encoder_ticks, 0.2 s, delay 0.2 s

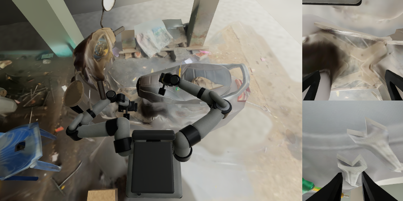R joints -81 50 -68 -114 -35 -6 -82, 480 -104 34, 44 -24 -87, 43 90 -3, 26. L joints -16 82 -15 -141 -20 -48 -86, 305 192 -105, -2 0 -100, -4 100 0, 89. Camera -177 -9 975, 47 3 -88, 2 -100 -2
1124,2615,1272,752,1653,1983,1118,26,1865,2976,1879,441,1823,1505,1072,89

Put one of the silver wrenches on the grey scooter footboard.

1120,2606,1284,750,1670,1951,1122,0,1913,2997,1900,467,1763,1471,1134,89
